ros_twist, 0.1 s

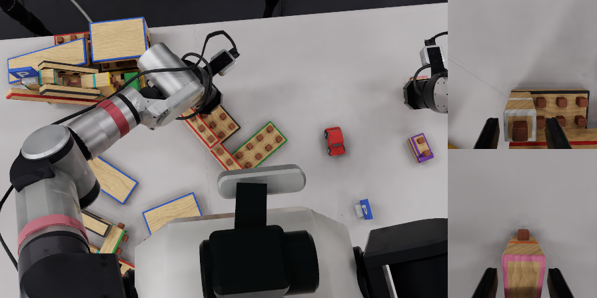R 350 -471 45, 26 0 -97, 1 -100 0, 48. L 395 37 85, 14 -21 -97, -81 -58 1, 44. Camera 82 21 1224, 15 -2 -99, -10 -100 0

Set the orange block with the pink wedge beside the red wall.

right_twist: {linear: {x: 0.008, y: 0.008, z: -0.041}, angular: {x: 0.00, y: 0.00, z: 0.00}}
right_gripper: {position: 0.048}
left_twist: {linear: {x: -0.004, y: 0.016, z: 0.059}, angular: {x: 0.00, y: -0.02, z: -0.02}}
left_gripper: {position: 0.044}
